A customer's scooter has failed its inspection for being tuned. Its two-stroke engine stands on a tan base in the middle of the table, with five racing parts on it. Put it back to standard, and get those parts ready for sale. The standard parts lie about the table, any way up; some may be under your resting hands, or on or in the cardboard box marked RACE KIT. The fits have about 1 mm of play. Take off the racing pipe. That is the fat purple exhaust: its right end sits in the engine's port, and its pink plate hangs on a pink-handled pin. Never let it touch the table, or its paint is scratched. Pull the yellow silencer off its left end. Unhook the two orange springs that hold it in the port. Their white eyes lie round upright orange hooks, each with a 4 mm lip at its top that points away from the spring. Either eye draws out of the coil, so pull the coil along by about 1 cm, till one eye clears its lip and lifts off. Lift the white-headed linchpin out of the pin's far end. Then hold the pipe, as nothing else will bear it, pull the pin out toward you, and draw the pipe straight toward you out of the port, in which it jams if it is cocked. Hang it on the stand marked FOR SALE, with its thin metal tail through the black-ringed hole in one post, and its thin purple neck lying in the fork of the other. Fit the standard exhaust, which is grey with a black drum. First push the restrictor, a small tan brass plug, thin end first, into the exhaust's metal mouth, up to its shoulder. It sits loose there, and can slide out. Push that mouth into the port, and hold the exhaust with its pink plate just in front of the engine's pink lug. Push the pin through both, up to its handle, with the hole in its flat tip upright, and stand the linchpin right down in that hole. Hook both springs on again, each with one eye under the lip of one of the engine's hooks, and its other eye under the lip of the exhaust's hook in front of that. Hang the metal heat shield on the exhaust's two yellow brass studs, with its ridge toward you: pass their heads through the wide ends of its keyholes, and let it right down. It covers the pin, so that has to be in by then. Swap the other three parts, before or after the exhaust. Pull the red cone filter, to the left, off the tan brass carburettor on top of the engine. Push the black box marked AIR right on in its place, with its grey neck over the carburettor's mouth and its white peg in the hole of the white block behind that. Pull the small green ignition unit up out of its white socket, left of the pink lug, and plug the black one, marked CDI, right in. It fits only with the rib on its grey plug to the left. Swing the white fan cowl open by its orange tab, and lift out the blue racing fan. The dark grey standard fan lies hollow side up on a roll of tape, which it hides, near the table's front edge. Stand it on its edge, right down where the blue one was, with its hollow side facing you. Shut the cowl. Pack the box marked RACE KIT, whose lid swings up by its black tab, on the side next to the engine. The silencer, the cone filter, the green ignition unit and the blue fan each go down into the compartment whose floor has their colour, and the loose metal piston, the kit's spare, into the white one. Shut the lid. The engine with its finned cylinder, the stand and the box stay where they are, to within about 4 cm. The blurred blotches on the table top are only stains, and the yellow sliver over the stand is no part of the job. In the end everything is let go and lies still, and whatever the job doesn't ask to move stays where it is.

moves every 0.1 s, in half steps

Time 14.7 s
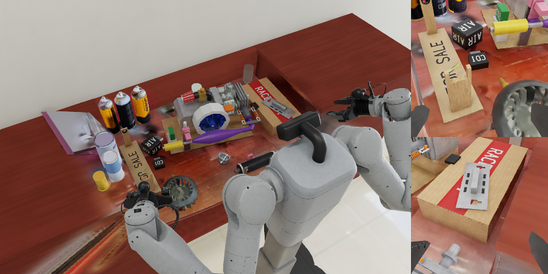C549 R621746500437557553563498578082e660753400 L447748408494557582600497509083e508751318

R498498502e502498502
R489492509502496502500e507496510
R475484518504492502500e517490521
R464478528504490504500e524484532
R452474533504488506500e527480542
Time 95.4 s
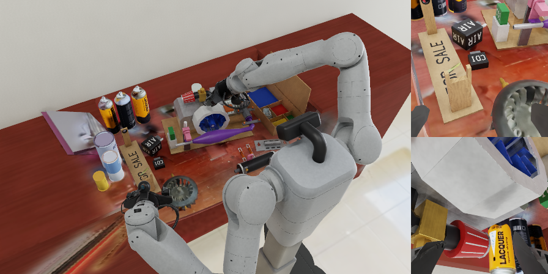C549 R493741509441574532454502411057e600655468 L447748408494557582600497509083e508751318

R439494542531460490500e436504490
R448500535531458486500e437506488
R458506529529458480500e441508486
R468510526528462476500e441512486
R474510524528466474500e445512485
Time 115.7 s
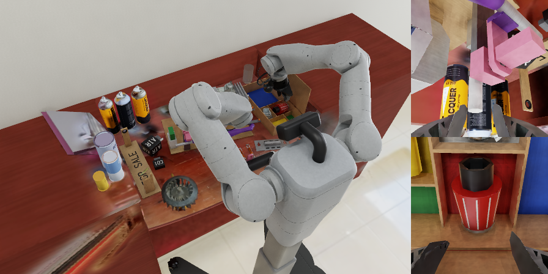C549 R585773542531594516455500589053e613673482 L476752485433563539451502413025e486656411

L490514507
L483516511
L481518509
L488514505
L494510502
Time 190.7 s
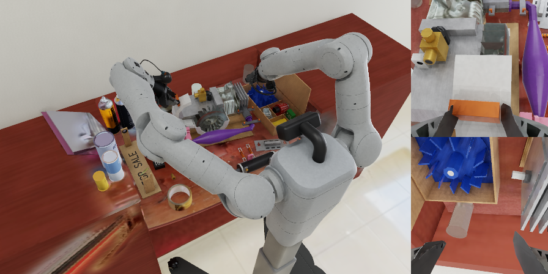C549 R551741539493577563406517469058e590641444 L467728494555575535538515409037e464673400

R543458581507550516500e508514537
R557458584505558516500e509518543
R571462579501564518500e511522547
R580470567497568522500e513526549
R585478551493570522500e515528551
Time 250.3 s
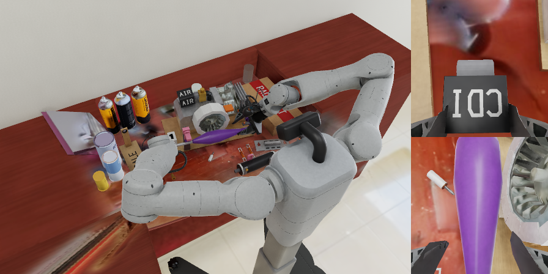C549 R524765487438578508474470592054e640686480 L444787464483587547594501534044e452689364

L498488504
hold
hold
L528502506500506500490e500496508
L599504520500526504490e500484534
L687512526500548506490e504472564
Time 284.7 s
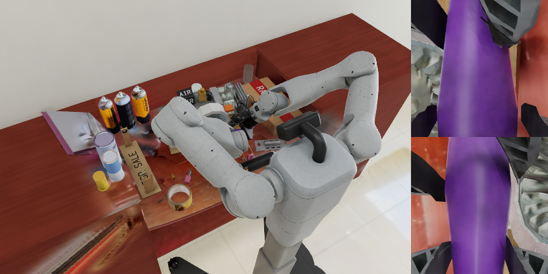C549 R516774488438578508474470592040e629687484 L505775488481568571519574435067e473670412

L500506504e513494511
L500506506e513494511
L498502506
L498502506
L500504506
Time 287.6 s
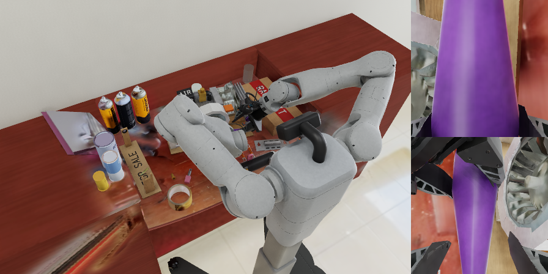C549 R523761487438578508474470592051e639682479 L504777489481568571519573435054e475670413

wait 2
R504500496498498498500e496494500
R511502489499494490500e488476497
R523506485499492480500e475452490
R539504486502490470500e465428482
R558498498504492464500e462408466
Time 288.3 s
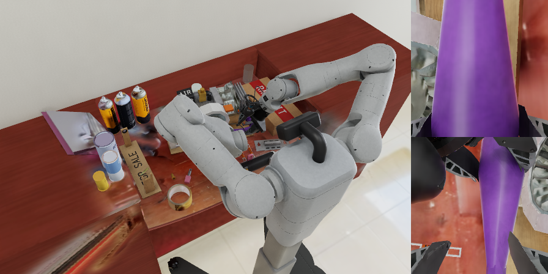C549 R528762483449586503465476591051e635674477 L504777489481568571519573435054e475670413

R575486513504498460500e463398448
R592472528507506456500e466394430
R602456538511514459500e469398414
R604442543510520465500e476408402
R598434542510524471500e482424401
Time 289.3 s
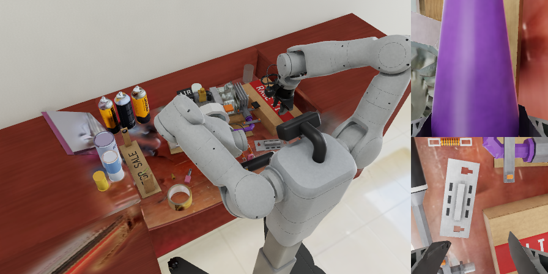C549 R565744493496599514476486596051e625640444 L504777489481568571519573435054e475670413

hold
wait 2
L500498500498500500490
L500496498494500500490
L500494498494500500490
L500494498
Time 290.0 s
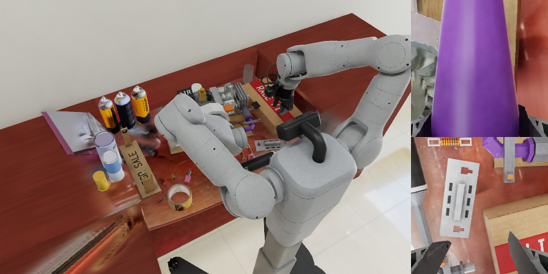C549 R566744493496599514477486596051e625640444 L504776489481570569520571433054e475669413

L500498498
L500498496
L500498494
L502498492
L502498492
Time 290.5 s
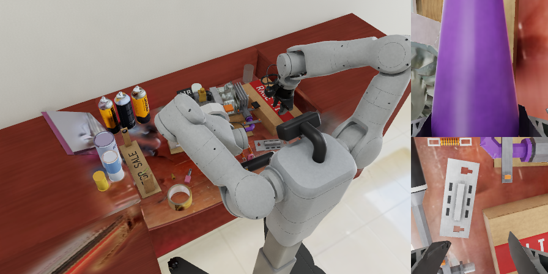C549 R566744493496599514477486596051e625640444 L505776488481570569520571433054e475669413

L502500492
L502500492
L502500492
L503500490
L503500490e506492498
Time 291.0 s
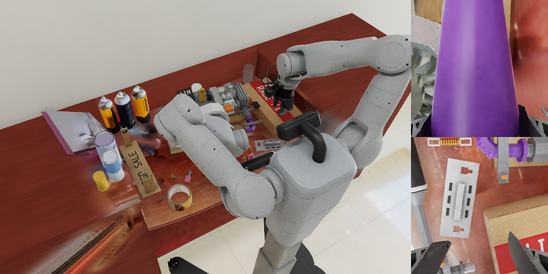C549 R566744493496599514477486596051e625640444 L505776487481570569520571433054e475669412

L503500490e506492500
L500498494
L500498492
L502498492
L502500492
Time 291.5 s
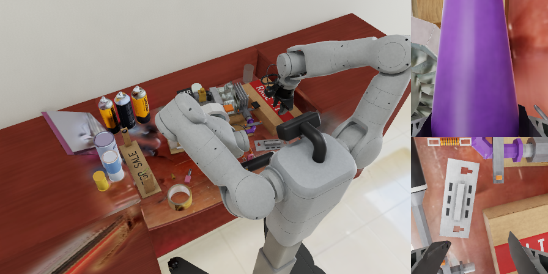C549 R566744493496599514477486596051e625640444 L506776485481570569520571433054e476668412

L502500492
L502500492
L502500492
L503500490
L503500490
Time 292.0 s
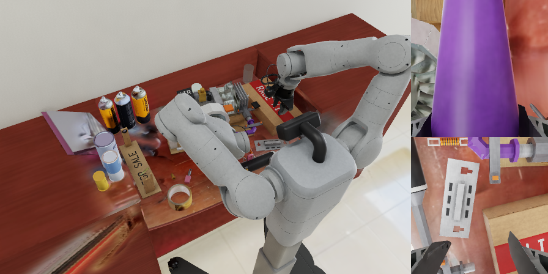C549 R566744493496599514477486596051e625640444 L506776484481570569520571433054e476668412

L503500490
L503500490
L503500490
L500500492
L501500490
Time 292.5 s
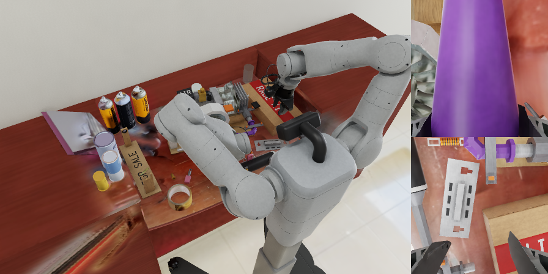C549 R566744493496599514477486596051e625640444 L507776483481570569520571433054e476668412

L501500490
L500500492e506492500
L496498494e506492500
L498496496
L498498494
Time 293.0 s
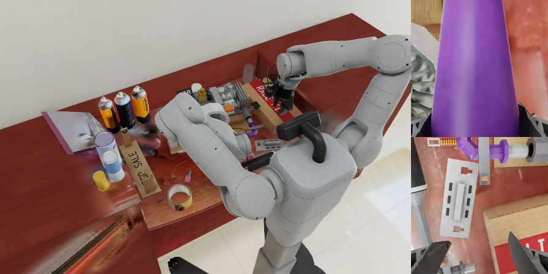C549 R566744493496599514477486596051e625640444 L507776481482571568520571432054e476666411

L498498498
hold
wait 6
L471466486494504502490
L443432474488508505490
L425404479490508507490
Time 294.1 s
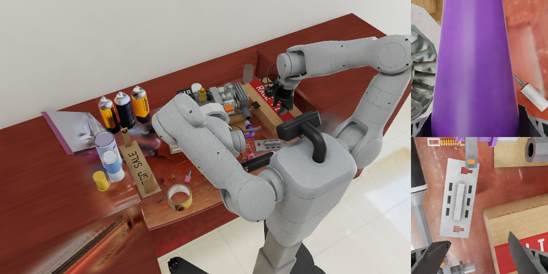C549 R566744493496599514477486596051e625640444 L501770476484576563515565426054e477658400

L425398481492508507490
L423400479492508507490
L423400479492508507490
L421400481492508507490
L421398481494508508490
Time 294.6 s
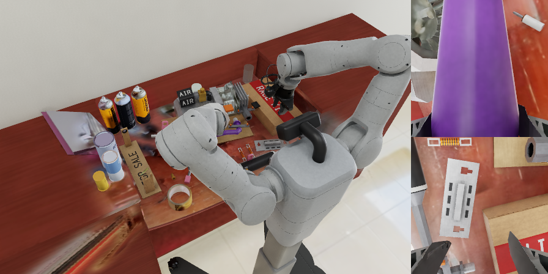C549 R566744493496599514477486596051e625640444 L486751469486582555505556417054e483644373

L421400479492508507490
L421404479492506507490
L450438491
L480474501
hold
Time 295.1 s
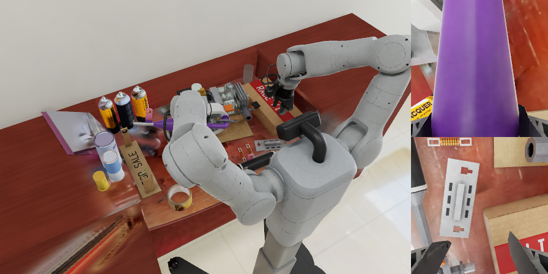C549 R566744493496599514477486596051e625640444 L472734465484585551499551414054e488642360

hold
hold
L496504500496504500490e498500506
L484516499490510505490e499496524
L468536498481518513490e501492548
L452556491469526518490e506492572
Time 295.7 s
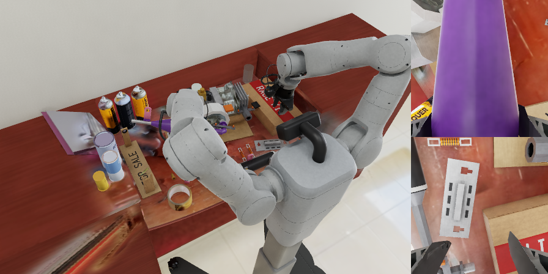C549 R566744493496599514477486596051e625640444 L468738464485588544486543411054e488642367

L439570480456534523490e506496595
L426580465444540527490e505502611
L419584453434544528490e506514623
L409580442428548530490e508526629
L406568438422550529490e510540629
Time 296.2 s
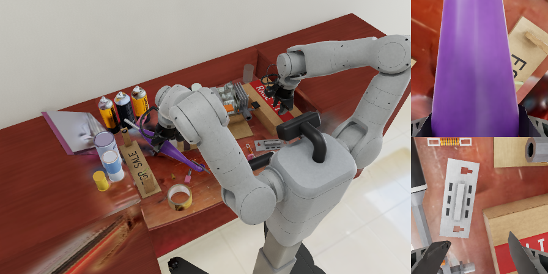C549 R566744493496599514477486596051e625640444 L448756453472596502445486417054e489645393

L408550440420548529490e512550623
L413530452424544527490e515556611
L424514465430540526490e516558595
L437504480440534524490e515554577
L454500491455526517490e512544557
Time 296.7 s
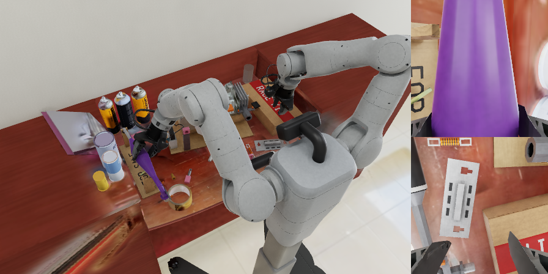C549 R566744493496599514477486596051e625640444 L429760443446576463432435466054e492657416

L474498496473516510490e510528535
L488498499490506505490e505512514
hold
hold
hold
hold
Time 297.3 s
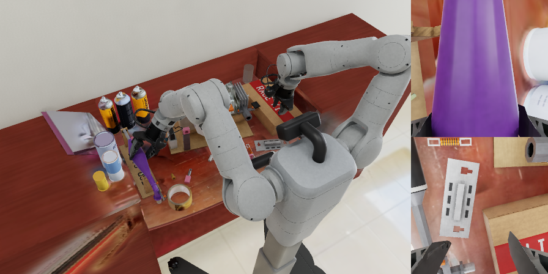C549 R566744493496599514477486596051e625640444 L427760443442571460433431474054e493660420

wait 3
L500502500
L500504502
L500506502
L500506502
L500508502
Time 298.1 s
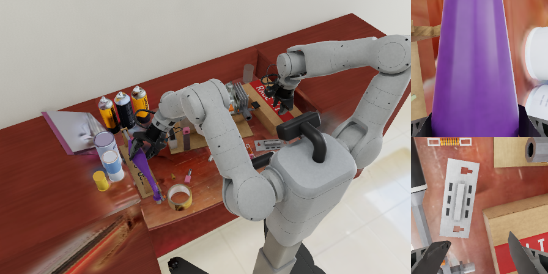C549 R566744493496599514477486596051e625640444 L426761443442570459433430475054e493661420

L500508504
L500506504
L500506504
L500506504
L500506504
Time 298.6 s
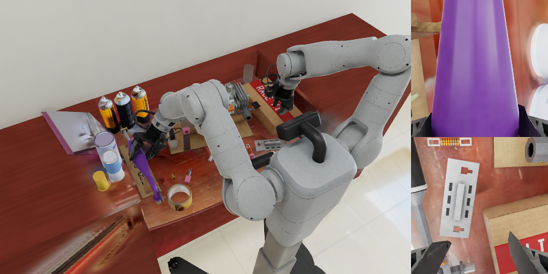C549 R566744493496599514477486596051e625640444 L426762444442570459433430475054e493662421

L500506504502502502490
L500508502
L502508500
L502508502
L500508502
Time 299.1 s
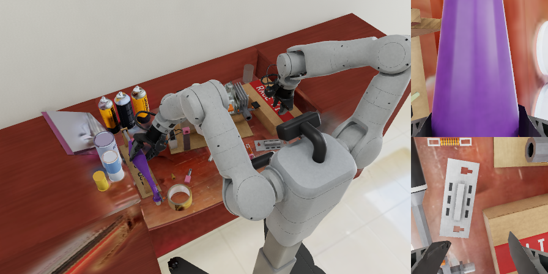C549 R566744493496599514477486596051e625640444 L426764444441570460434430475054e493662422

L500506504
L500506504
L500506504
L500506504
L500508506
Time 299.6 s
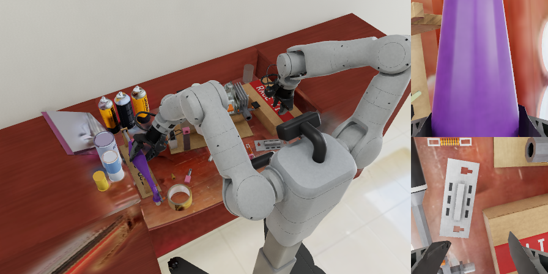C549 R566744493496599514477486596051e625640444 L426765445441570460434430475054e492663422

L500508504e509504509
L502508504e509504509
L500504504
L500506504
L500506502
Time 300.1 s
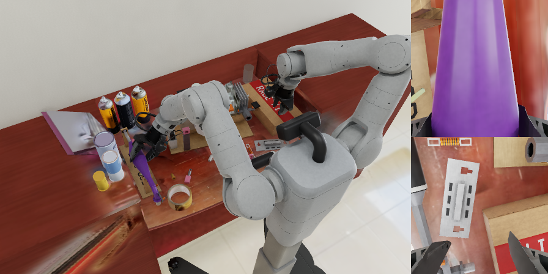C549 R566744493496599514477486596051e625640444 L426766445441570460434430475054e493665424

L500504502
L500504504
L498502506
L498502506502500502490
L498502506
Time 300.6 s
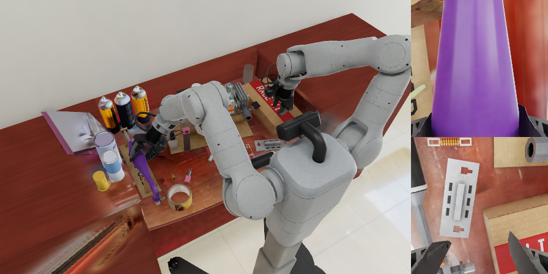C549 R566744493496599514477486596051e625640444 L425767446440570461434429474054e493666425

L500504504
L498504504
L498504506
L498502506
L498502504502500500490
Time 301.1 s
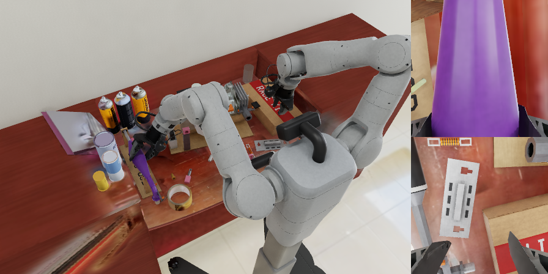C549 R566744493496599514477486596051e625640444 L425768448440570461434429474054e493667425

L498502504
L498504504
L498504506
L498504506
L498504504502500500490
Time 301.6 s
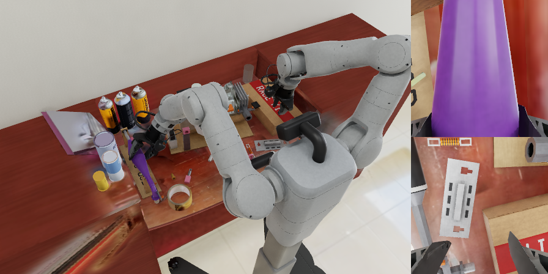C549 R566744493496599514477486596051e625640444 L424768449440570461435429474054e493667426

L500504504
L500504504
L498504506
L498504506504500500490
L498504504
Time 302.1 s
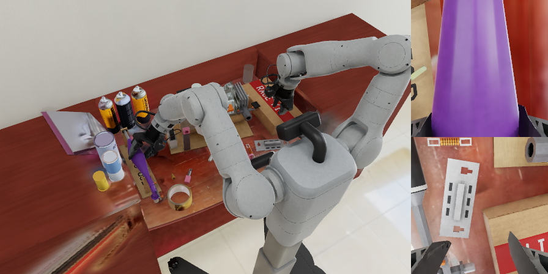C549 R566744493496599514477486596051e625640444 L423768450439570463435429473054e493668426

L498504504
L498504504e506504506
L500504504e508504506
L498502504
L498504506502500500490
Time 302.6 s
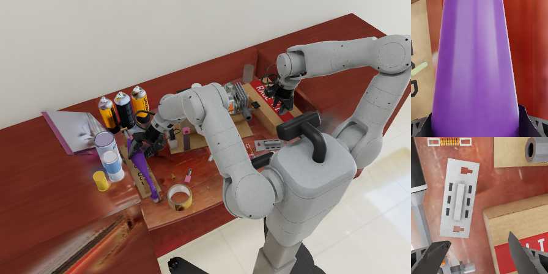C549 R566744493496599514477486596051e625640444 L423769451439570463435429472054e493669427

L498504506
L498504506
L498502504502500502490
L500504502
L500504502502500500490
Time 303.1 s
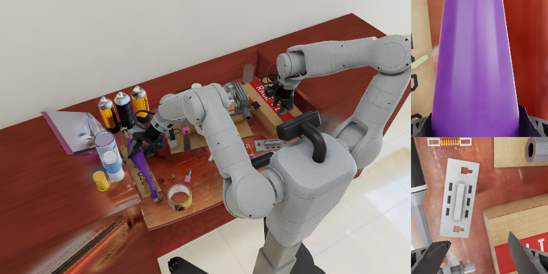C549 R566744493496599514477486596051e625640444 L422770452438570464436429472054e493670427

L498506504504500500490
L498506504
L498504502
L498504502502500500490
L498504504
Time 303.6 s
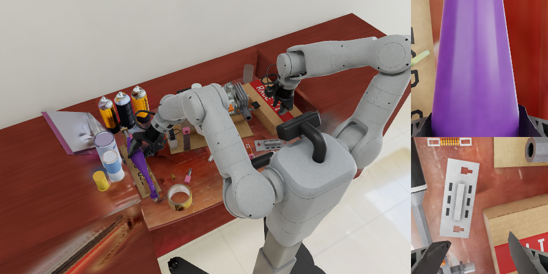C549 R566744493496599514477486596051e625640444 L422770453438570465436429471054e493670428

L498506504504498500490
L498506504
L498504502
L498504500502500502490
L498506500
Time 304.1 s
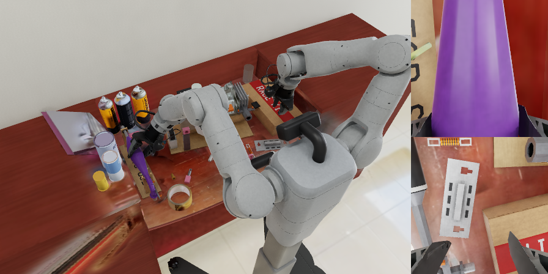C549 R566744493496599514477486596051e625640444 L421771454437570467437429469054e493671428

L500506498502500500490
L500506498504500500490
L500504498
hold
hold
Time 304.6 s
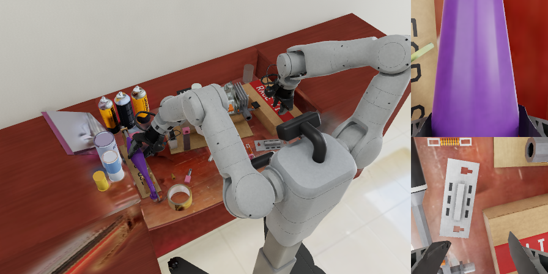C549 R566744493496599514477486596051e625640444 L421772454437570468437429468054e493671428

hold
L500500500500500500516
L500500500500500500516
L502500500500500500514
L502502498
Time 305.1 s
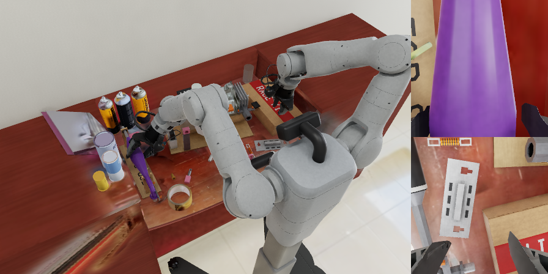C549 R566744493496599514477486596051e625640444 L421772454436570468438429468068e494670428

hold
L502504498
hold
L527476512
L551448525
L542442529
L521450517
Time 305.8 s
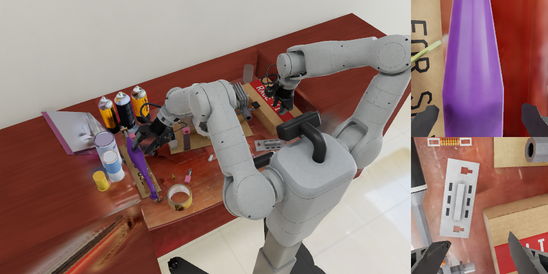C549 R566744493496599514477486596051e625640444 L428763457437570468437429468068e499665426

L524454503500502498493
L536450504500506496493
L556436505500510492495
L568424506501514490500
L544448507500510496500
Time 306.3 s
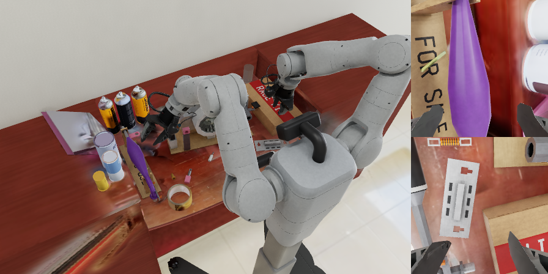C549 R566744493496599514477486596051e625640444 L438751457439573471432432473062e504655420

L514480505
hold
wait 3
R526498506e520504495
R577502513502502500500e567516488
R610512511e603532484
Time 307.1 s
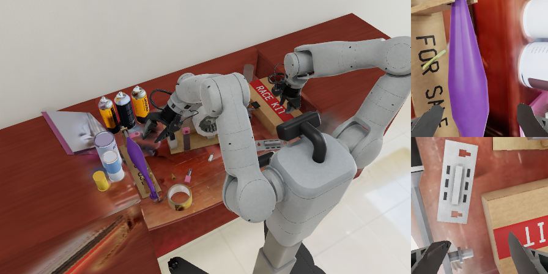C549 R576744495497599515476484596051e632641442 L440748458438573472432432474062e506653419

R586518497498500502500e587532487
R535510492e538516494
R506502496
hold
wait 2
L512506505500504496500e500500500
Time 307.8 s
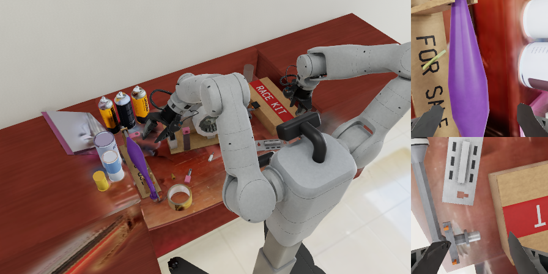C549 R583746495496599514476485596051e641645441 L440748458438574472431432474062e506653419

L541524519497516490500e502498500
L582546533493532482500e504498500
L626564542492546473500e506498498
L662570540488556467500e510496499
L687568530486564465500e510494499
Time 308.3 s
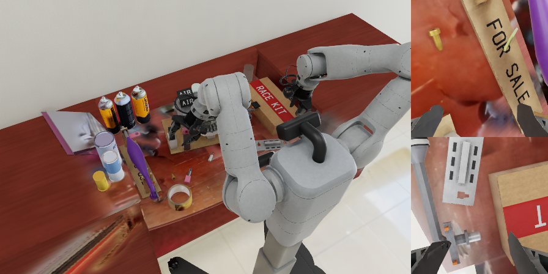C549 R583746495496599514476485596051e641645441 L469763467448584487415448508062e508652419

L700560512484570465500e512494497
L699548492482570465500e512494497
L682532475482564471500e510494497
L652520465485556477500e508494497
L614512465489544483500e506494496
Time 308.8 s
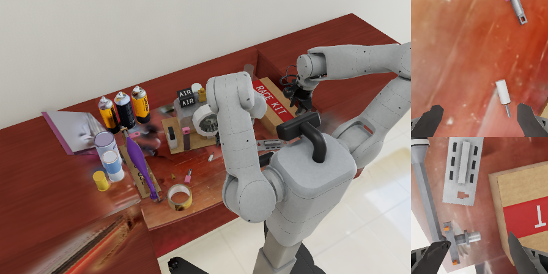C549 R583746495496599514476485596051e641645441 L513773462467594497425476561062e510651418

L567504478493528490500e504496496
L527500492498512496500e502498498
L504498500
hold
L502498504
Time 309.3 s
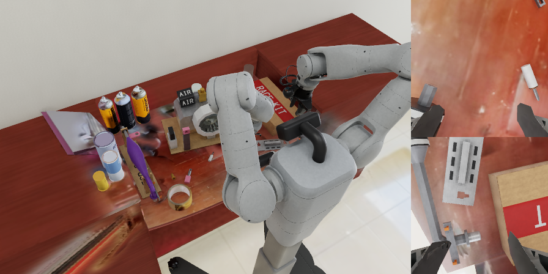C549 R583746495496599514476485596051e641645441 L519773460470595498430479568062e510651418

L502498504
L502498504
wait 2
L514504507500504496500e498502502
L545518515501516486500e499510510
L583532519500532474500e501520520
L609538513496542468500e502526528
L614536501492546469500e502530530
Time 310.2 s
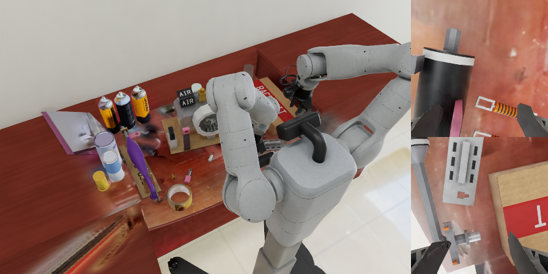C549 R583746495496599514476485596051e641645441 L537779464488599502446492584062e510654421

L599530490492542473500e502528526
L565520488493528482500e503518518
L527508492496510494500e501508508
L506502498
hold
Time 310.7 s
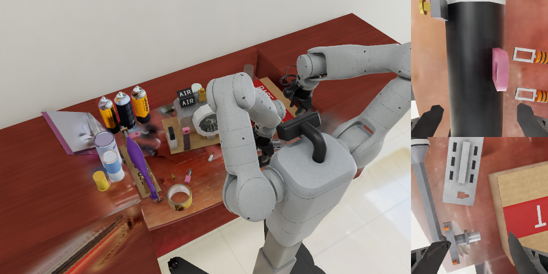C549 R583746495496599514476485596051e641645441 L548782462499600500459500591062e511658425

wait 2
L498514500
L498526500
L500532498
L500530498
L500524498
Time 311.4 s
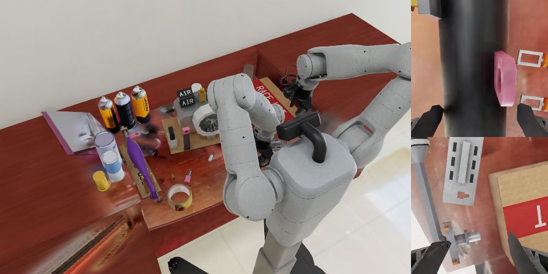C549 R583746495496599514476485596051e641645441 L548788463499600500460499591062e511661428

L500524498
L500526498
L498526498e487524515
L500518498e483522511
L502510498
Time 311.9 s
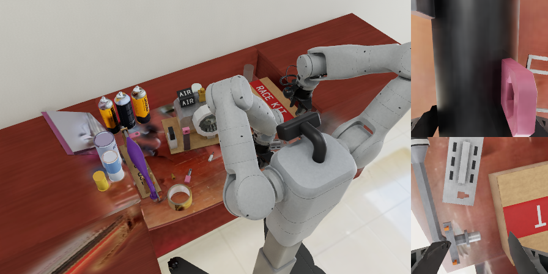C549 R583746495496599514476485596051e641645441 L548793462498600500460500592062e510665431

L502506500
L498504502500500500460
L498502502500500500460
L498500500500500500460
L500500500500500500460
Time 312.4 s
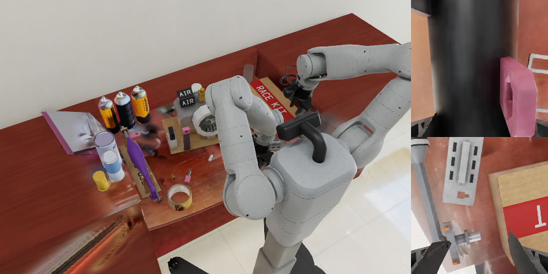C549 R583746495496599514476485596051e641645441 L548793462499600500460500592048e510666431

L500500500500500500460
L500484500
L498466500
L500454504
L500452506
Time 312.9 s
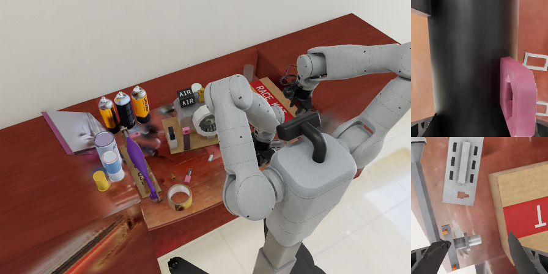C549 R583746495496599514476485596051e641645441 L548788462498600499460500592048e509663429

L500470504
L500486504
L500496502
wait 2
L496494506e496496496
L487484517502498498490e495490492
